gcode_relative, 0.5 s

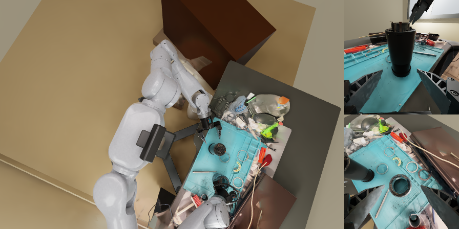R 447 -75 141, 35 35 -87, 70 -71 0, 82. L 325 137 46, 65 -66 -38, -71 -70 0, 83. Camera 120 14 1039, -7 17 -98, 92 39 0

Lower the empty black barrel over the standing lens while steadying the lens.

T1 G91 G1 X2.6 Y10.1 Z-7.3
T2 G91 G1 X0.7 Y-0.1 Z0.5
